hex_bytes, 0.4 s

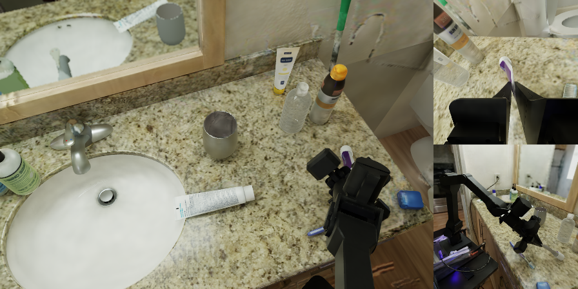R 290 694 341, 31 59 75, 71 38 -59, 2. Camera 758, 0 85 52, 100 1 0

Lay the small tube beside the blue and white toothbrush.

7B981981E800800800FFF
